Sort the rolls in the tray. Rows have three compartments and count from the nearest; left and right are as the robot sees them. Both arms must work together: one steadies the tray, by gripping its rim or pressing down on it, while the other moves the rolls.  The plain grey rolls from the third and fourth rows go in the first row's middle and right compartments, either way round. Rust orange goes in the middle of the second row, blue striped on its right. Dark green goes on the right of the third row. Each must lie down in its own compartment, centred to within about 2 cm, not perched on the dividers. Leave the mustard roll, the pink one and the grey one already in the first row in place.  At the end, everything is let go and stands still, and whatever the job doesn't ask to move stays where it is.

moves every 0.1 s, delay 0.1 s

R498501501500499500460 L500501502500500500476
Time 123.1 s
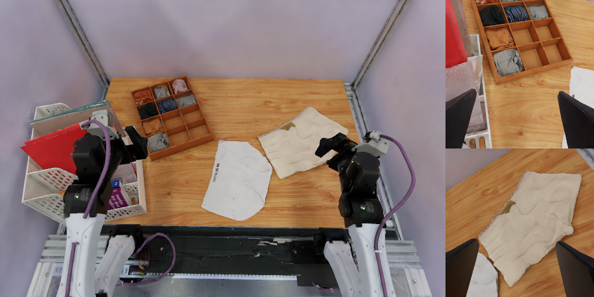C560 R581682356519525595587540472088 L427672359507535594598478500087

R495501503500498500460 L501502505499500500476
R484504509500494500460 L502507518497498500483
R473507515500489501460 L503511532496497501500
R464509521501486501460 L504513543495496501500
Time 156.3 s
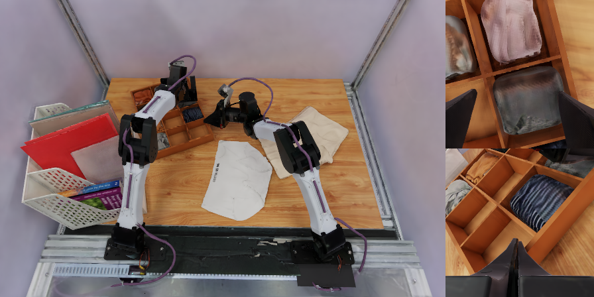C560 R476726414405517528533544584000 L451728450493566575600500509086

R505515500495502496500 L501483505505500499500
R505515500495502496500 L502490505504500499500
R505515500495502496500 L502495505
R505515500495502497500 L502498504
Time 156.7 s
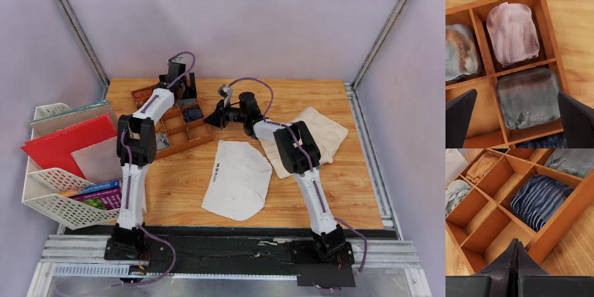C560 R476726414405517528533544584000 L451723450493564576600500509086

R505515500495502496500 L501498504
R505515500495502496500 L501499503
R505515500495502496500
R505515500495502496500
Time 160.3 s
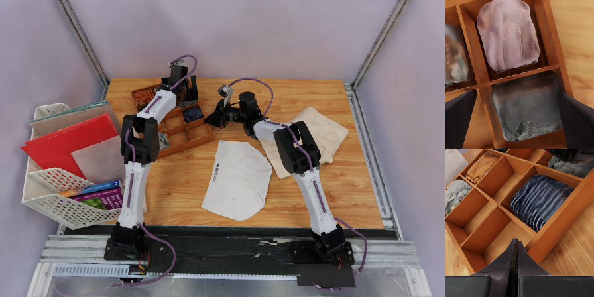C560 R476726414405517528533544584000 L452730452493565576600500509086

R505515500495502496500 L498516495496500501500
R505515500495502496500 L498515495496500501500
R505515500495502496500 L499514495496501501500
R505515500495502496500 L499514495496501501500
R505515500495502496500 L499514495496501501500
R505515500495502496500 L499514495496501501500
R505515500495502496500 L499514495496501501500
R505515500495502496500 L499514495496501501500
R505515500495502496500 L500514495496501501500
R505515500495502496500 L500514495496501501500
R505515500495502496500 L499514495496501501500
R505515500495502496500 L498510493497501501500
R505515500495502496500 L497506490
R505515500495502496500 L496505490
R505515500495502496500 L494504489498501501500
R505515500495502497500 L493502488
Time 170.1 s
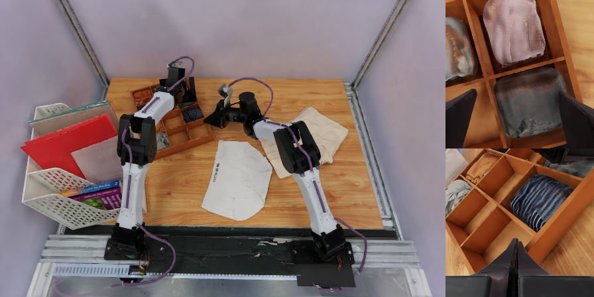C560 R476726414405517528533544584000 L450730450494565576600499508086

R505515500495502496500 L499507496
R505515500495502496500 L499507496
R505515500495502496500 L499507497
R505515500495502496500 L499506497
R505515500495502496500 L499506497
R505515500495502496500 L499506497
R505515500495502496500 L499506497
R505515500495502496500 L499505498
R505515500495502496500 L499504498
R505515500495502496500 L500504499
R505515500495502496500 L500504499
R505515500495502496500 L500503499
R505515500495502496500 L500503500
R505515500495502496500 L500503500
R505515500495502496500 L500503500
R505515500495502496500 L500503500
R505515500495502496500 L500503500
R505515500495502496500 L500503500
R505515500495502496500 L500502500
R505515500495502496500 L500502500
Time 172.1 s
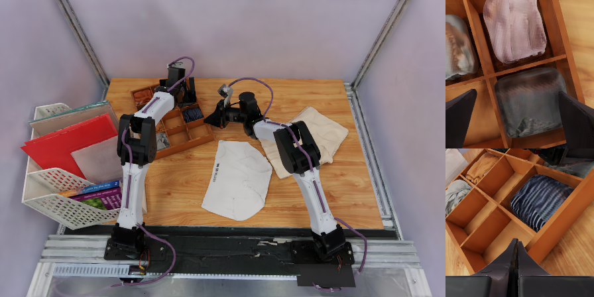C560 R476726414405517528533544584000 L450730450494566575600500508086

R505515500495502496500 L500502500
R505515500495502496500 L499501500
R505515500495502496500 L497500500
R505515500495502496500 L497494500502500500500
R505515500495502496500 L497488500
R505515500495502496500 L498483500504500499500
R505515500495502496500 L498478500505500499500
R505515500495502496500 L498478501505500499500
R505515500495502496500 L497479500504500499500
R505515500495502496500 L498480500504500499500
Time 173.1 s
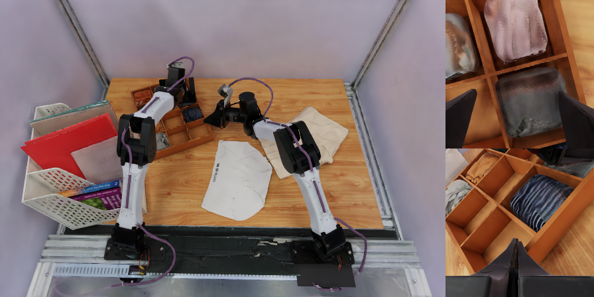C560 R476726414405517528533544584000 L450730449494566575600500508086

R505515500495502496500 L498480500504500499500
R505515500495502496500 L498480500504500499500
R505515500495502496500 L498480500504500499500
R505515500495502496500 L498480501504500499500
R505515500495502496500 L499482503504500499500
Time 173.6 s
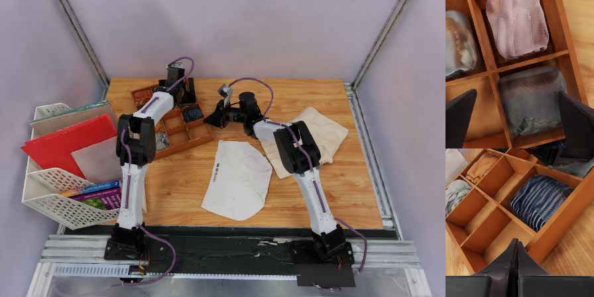C560 R476726414405517528533544584000 L450729448494567574600500508086

R505515500495502496500 L501483506505500499500
R505515500495502496500 L502484508506500499500
R505515500495502496500 L504485508506500499500
R505515500495502496500 L504485508506500499500
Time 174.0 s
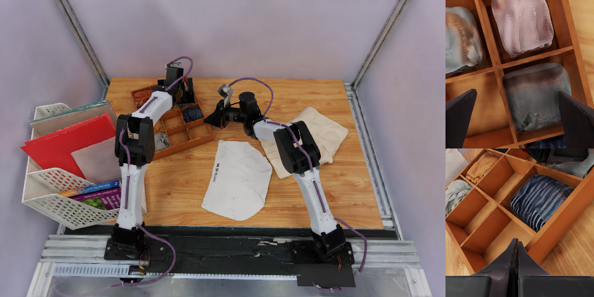C560 R476726414405517528533544584000 L449729447493567574600501508086

R505515500495502496500 L504486508506500498500
R505515500495502496500 L504487508505500498500
R505515500495502496500 L504489507505500498500
R505515500495502496500 L503492506504500499500
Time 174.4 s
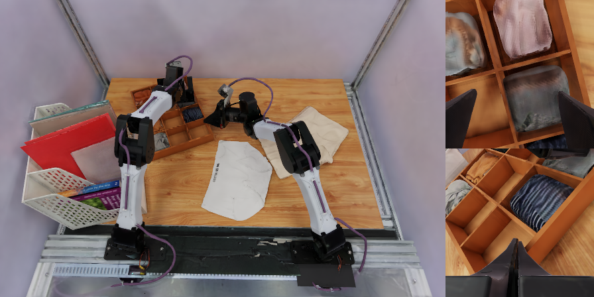C560 R476726414405517528533544584000 L449727448493566575600501509086

R505515500495502496500 L502494504
R505515500495502496500 L501497502
R505515500495502496500
R505515500495502496500
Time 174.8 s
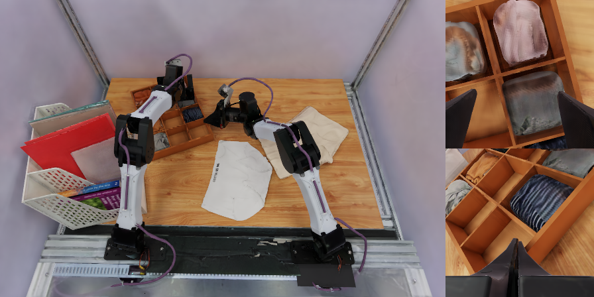C560 R476726414405517528533544584000 L449725450494563577600499509086

R505515500496502496500
R505515500495502496500 L500502499
R505515500495502496500
R505515500495502496500
R505515500495502496500 L500502499
R505515500495502496500 L500502499
R505515500495502496500
R505515500495502496500 L500502499
R505515500495502496500 L503502500
R505515500495502496500 L506502501
R505515500495502496500 L508502503
R505515500495502496500 L511503503
R505515500495502496500 L514503505
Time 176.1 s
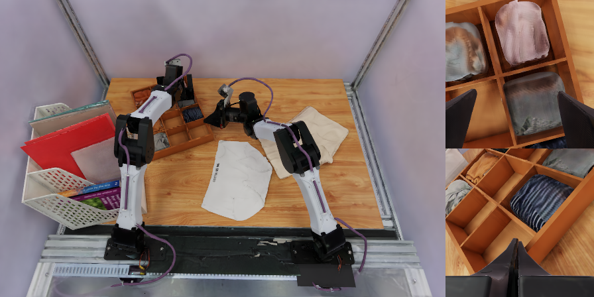C560 R476726414405517528533544584000 L448725450493563577600500509086

R505515500495502496500 L515505505499501499500
R505515500495502496500 L514508504
R505515500495502496500 L511513502497501500500
R505515500495502496500 L509518501496501500500
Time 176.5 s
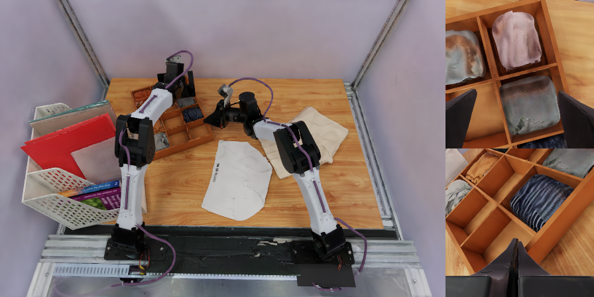C560 R476726414405517528533544584000 L450721451493561579600499510086

R505515500495502496500 L508519501496501500500
R505515500495502496500 L508518502497501500500
R505515500495502496500 L508518501497501500500
R505515500495502496500 L506514499497501500500
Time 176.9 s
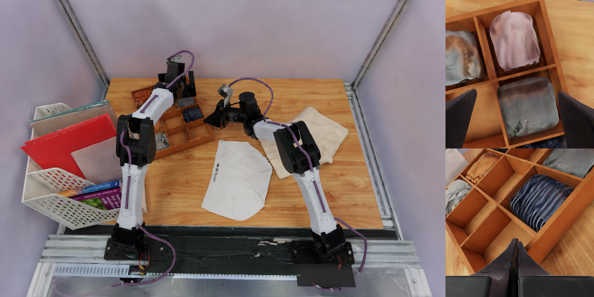C560 R476726414405517528533544584000 L451723451493562578600499510086

R505515500495502496500 L503507499
R505515500495502496500 L501498501
R505515500495502496500 L499494502
R505515500495502496500 L499494502
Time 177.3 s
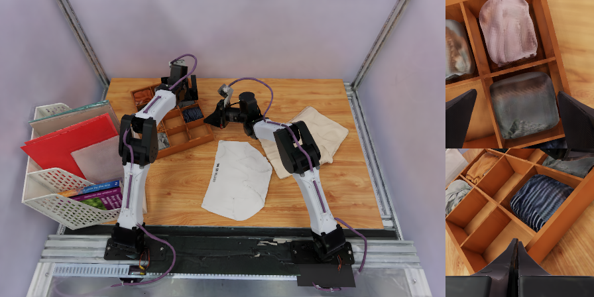C560 R476726414405517528533544584000 L452727450493565576600500509086

R505515500495502496500 L499495501
R505515500495502496500 L499496501
R505515500495502496500 L499496501
R505515500495502496500 L499496501
R505515500495502496500 L499496501
R505515500495502496500 L499496501
R505515500495502496500 L500496501
R505515500495502496500 L499502501500500500500
R505515500495502496500 L499507500499500500500
R505515500495502496500 L499512500498500501500
R505515500495502496500 L498516500
R505515500495502496500 L498518500
R505515500495502496500 L498520499497500501500
R505515500495502496500 L498524498496500501500
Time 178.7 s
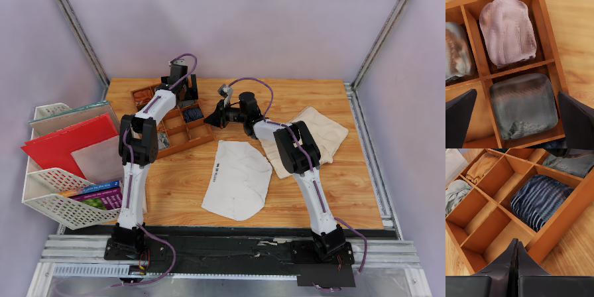C560 R476726414405517528533544584000 L452726451494564576600500509086

R505515500495502496500 L497528497495500501500
R505515500495502496500 L497529499494500502500
R505515500495502496500 L496529501494500502500
R505515500495502496500 L497525501495500501500
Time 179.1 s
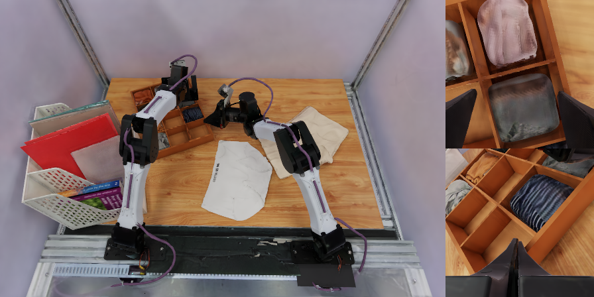C560 R476726414405517528533544584000 L452729451493565576600500509086

R505515500495502496500 L497521498495500501500
R505515500495502496500 L498517496496501501500
R505515500495502496500 L498516496496500501500
R505515500495502496500 L498516496496500501500
R505515500495502496500 L498516496496500501500
R505515500496502496500 L498516496496500501500
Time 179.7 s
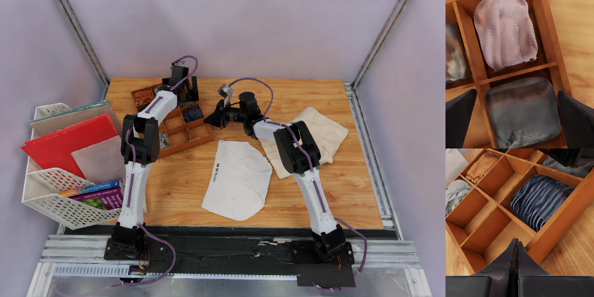C560 R476726414405517528533544584000 L452731452493565575600500509086

R505515500495502496500 L498515497496500501500
R505515500495502496500 L498510497497500501500
R505515500495502496500 L499503499
R505515500495502496500 L499502498
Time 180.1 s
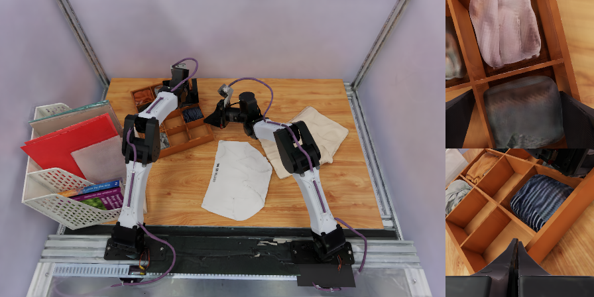C560 R476726414405517528533544584000 L452734451493567574600501509086

R505515500495502496500
R505515500495502496500
R505515500495502496500
R505515500495502496500
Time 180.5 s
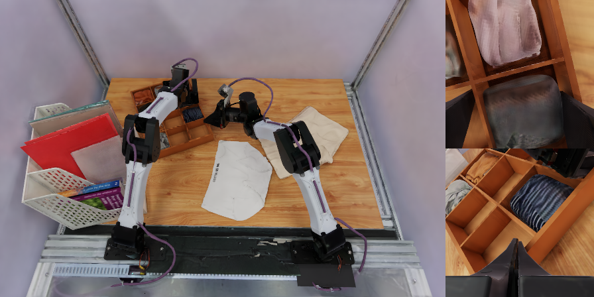C560 R476726414405517528533544584000 L452734451493568573600501509086

R505515500495502496500 L498497497
R505515500495502496500 L498494494501500500500
R505515500495502496500 L497490494502500500500
R505515500495502496500 L496485494503500500500
R505515500495502496500 L495480494503500500500
R505515500495502496500 L494475493
R505515500495502496500 L494473494503501500500
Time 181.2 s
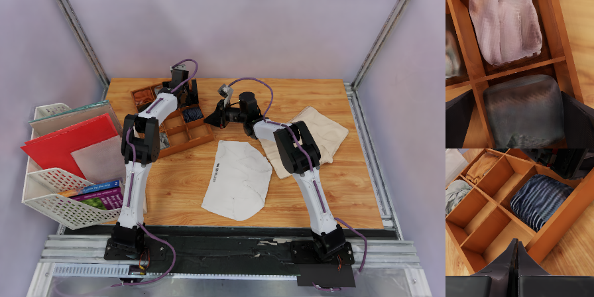C560 R476726414405517528533544584000 L452735451493567574600500509086

R505515500495502496500 L493470494504501500500
R505515500496502496500 L492468495505500500500
R505515500495502496500 L491466497505500500500
R505515500495502496500 L490466498505500500500
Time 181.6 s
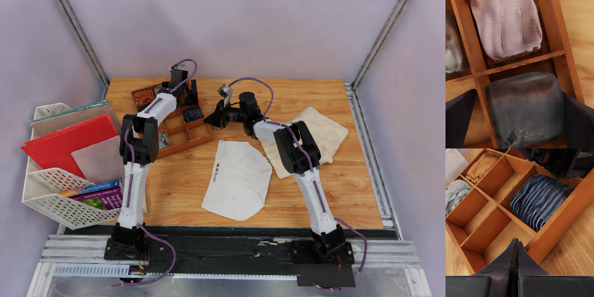C560 R476726414405517528533544584000 L452733449494567574600499508086

R505515500496502496500 L490466499506500500500
R505515500495502496500 L489466498506499500500
R505515500495502496500 L488467498506499501500
R505515500495502496500 L487467499506499501500
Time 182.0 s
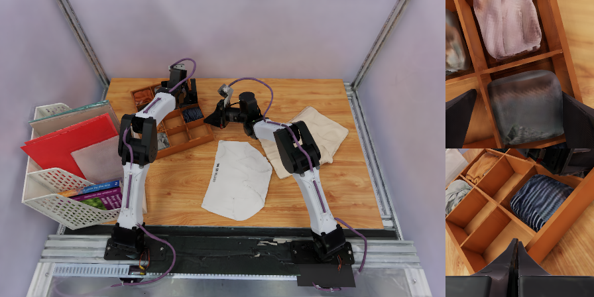C560 R476726414405517528533544584000 L452732449495567574600498508086

R505515500495502496500 L486468499506499501500
R505515500495502496500 L485469499506499501500
R505515500495502496500 L484469499506499501500
R505515500495502496500 L483469499506498501500
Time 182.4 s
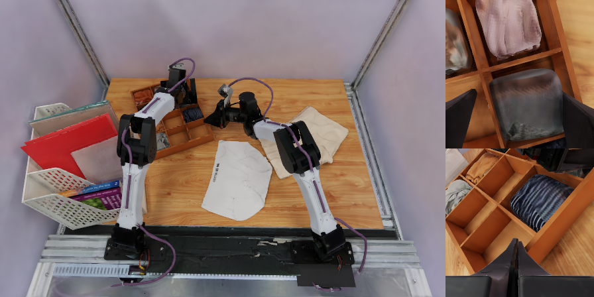C560 R476726414405517528533544584000 L452731448496566575600498507086

R505515500495502496500 L482469499506498502500
R505515500495502496500 L482470499505498502500
R505515500495502496500 L481471499505498502500
R505515500495502496500 L482472499505498502500
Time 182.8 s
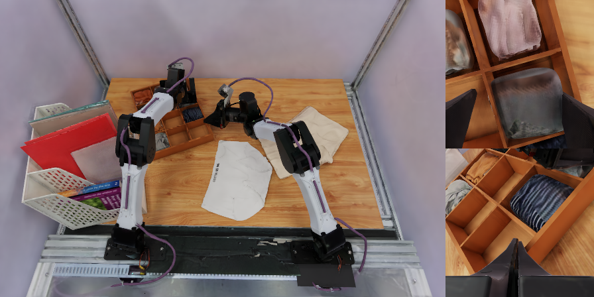C560 R476726414405517528533544584000 L451729448497566575600497506086

R505515500495502496500 L482472499505498502500
R505515500495502496500 L482473499505497503500
R505515500495502496500 L483473499505497503500
R505515500495502496500 L483473499505497503500
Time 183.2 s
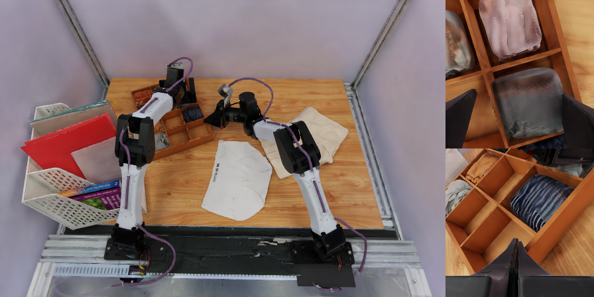C560 R476726414405517528533544584000 L451729448498566575600496506086

R505515500495502496500 L483473499505497503500
R505515500495502496500 L483475499504497503500
R505515500496502496500 L484481500503497503500
R505515500495502496500 L487492500501497503500
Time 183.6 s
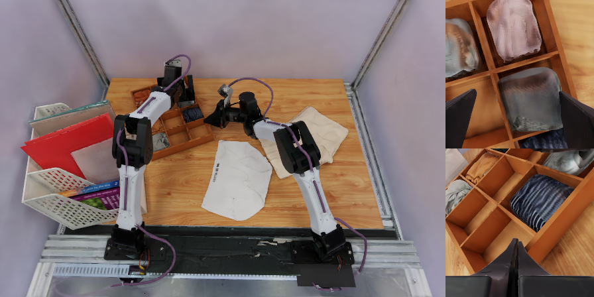C560 R476726414405517528533544584000 L449723448497562578600496506087

R505515500495502496500 L496505498
R505515500495502496500 L511512497497502499500
R505515500495502496500 L517513496497503499500
R505515500495502496500 L517511497498504498500
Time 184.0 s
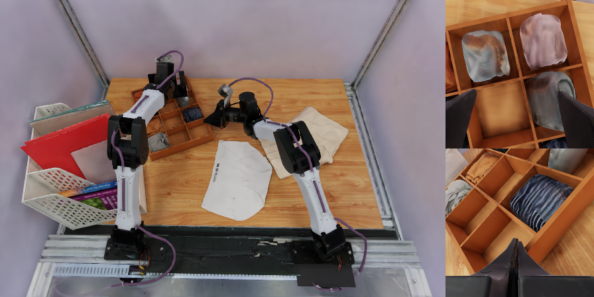C560 R476726414405517528533544584000 L441719449490561579599500512087

R505515500496502496500 L517510498498504498500
R505515500495502496500 L514510499498503498500
R505515500495502496500 L509509500499502498500
R505515500495502496500 L504508501
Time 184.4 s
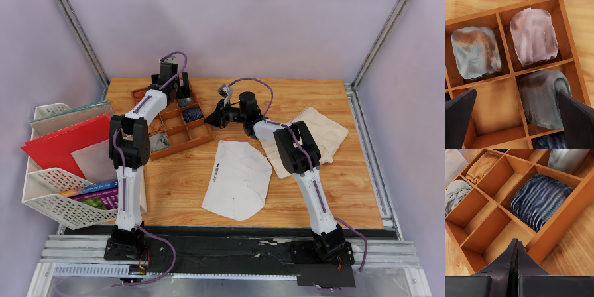C560 R476726414405517528533544584000 L445720448492561579600500510087

R505515500495502496500 L501508501
R505515500495502496500 L499507501
R505515500495502496500 L499506501
R505515500495502496500 L498504501
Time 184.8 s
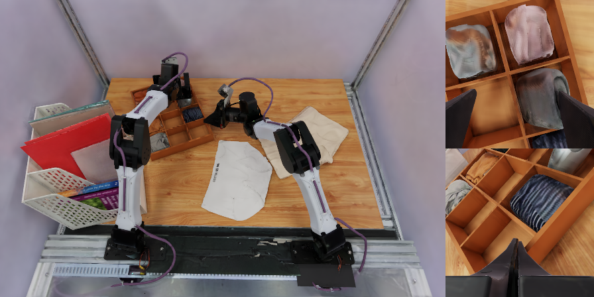C560 R476726414405517528533544584000 L446721448494562578600499509087

R505515500496502496500 L498503501
R505515500495502496500 L497502501
R505515500495502496500 L497501500
R505515500495502496500 L497501500
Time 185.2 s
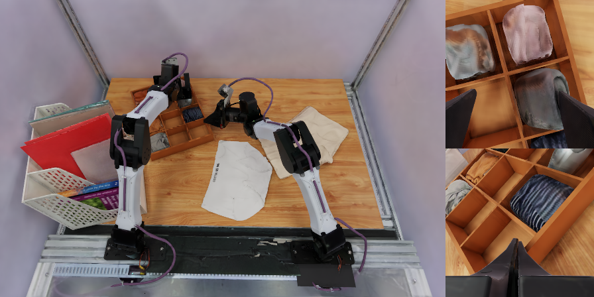C560 R476726414405517528533544584000 L446722448494562579600498509087

R505515500495502496500 L497501500
R505515500495502496500 L498501500
R505515500495502496500
R505515500495502496500
R505515500495502496500 L497501499
R505515500495502496500 L496501500
R505515500495502496500 L493501498
R505515500495502496500 L491501497
R505515500496502496500 L488500496
R505515500495502496500 L485499494
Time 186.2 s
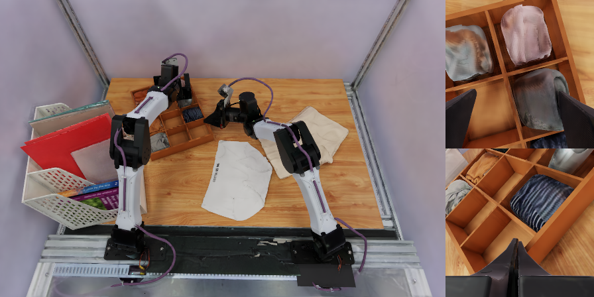C560 R476726414405517528533544584000 L447722449496561579600497508087

R505515500495502496500 L481498492
R505515500495502496500 L478497490498498502500
R505515500495502496500 L476497488497498503500
R505515500495502496500 L475497488497498503500
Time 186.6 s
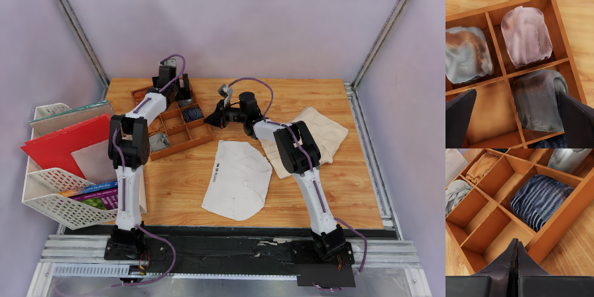C560 R476726414405517528533544584000 L446723449498559580600494506087

R505515500495502496500 L476497487496497504500
R505515500495502496500 L476496487496497505500
R505515500495502496500 L477492488496497505500
R505515500495502496500 L477488488497497505500
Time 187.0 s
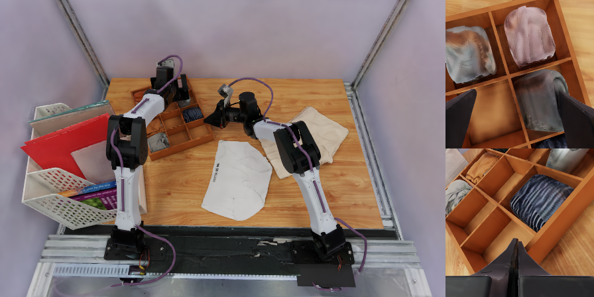C560 R476726414405517528533544584000 L445723449499559581600493506087

R505515500495502496500 L478484488498497505500
R505515500495502496500 L478479488499497505500
R505515500496502496500 L482473489501502504500
R505515500495502496500 L486468490502507504500
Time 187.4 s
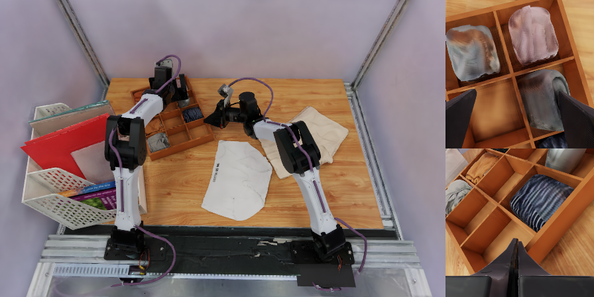C560 R476726414405517528533544584000 L443722448499559581600493506087

R505515500495502496500 L492469491504515503500
R505515500495502496500 L499471493505522503500
R505515500495502496500 L507472495506527501500
R505515500495502496500 L514470499508531500500
